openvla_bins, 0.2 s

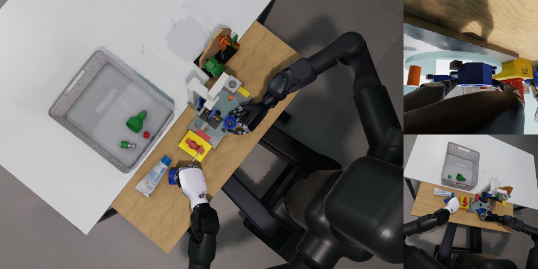R 100 -46 1302, -79 3 62, -5 99 -10, 47, tips -31 90 162, -35 154 177, -32 94 110, -52 98 108, -68 101 103. L -47 145 1296, -39 9 92, 1 -100 10, 49, tips -7 103 161, -6 175 166, 9 105 109, 27 109 111, 48 115 108. Camera 1351, 0 -10 -99

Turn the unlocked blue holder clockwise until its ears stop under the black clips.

127 130 126 128 130 153 188 128 128 128 128 128 128 128 128 128 128 128 128 128 128 128 128 128 128 128 128 128 193 128 128 128 128 128 128 128 128 128 128 128 128 128 128 128
